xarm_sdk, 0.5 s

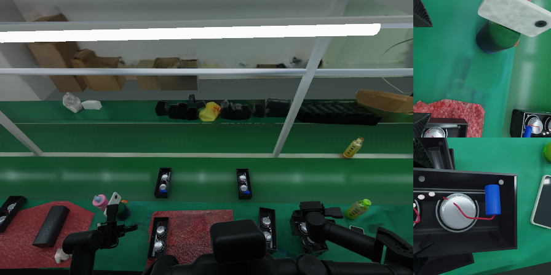R 247 -488 144, -6 -34 -94, -99 14 1, 92. L 287 528 175, 42 5 -91, 11 -99 0, 108. Camera -75 70 1246, 69 0 -73, -3 -100 -3
right.set_servo_cartesian([247.5, -487.7, 144.0, 179.1, -20.0, -98.0])
right.set_gripper_position(727)
left.set_servo_cartesian([287.1, 527.8, 175.3, -179.8, -25.1, 6.2])
left.set_gripper_position(850)

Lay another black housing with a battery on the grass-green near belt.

right.set_servo_cartesian([364.0, -476.6, 175.1, 180.1, -20.0, -73.9])
right.set_gripper_position(638)
left.set_servo_cartesian([287.0, 527.6, 175.1, -179.8, -25.1, 6.3])
